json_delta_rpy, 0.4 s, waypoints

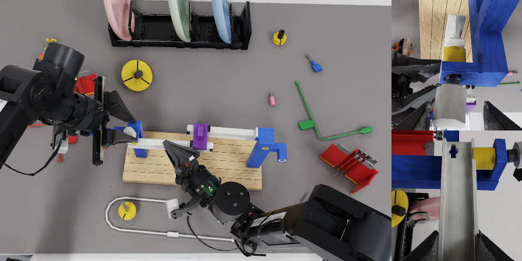R 279 34 154, 75 67 -1, 0 1 100, 26. L 287 106 218, 8 -64 -76, 100 9 2, 35. Camera -5 9 853, 42 -4 -91, 0 -100 4

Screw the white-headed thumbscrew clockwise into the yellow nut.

{"right": {"rotation": {"roll": -0.1, "pitch": 0.1, "yaw": -0.1}, "grip": 0.00}, "left": {"position": {"x": -1.4, "y": 2.9, "z": -2.7}, "rotation": {"roll": 17.5, "pitch": 0.7, "yaw": -4.0}, "grip": 0.42}}
